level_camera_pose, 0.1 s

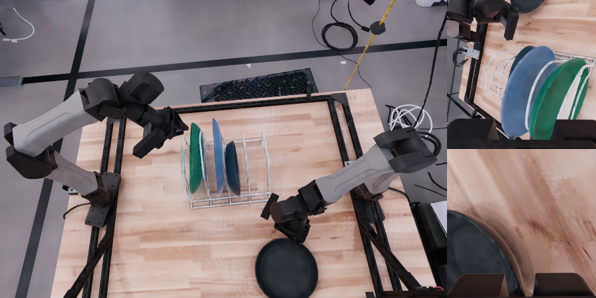R 162 1005 130, -22 89 -40, 42 46 78, 4. L -176 722 418, 61 78 -15, -78 56 -27, 19. Camera 1028, -7 90 43, 100 8 0
R540751283478589460542546578004 L456681354561578485422556473019

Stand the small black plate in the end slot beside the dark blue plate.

R539746284472588461536547581000 L456681354561578485422556472019
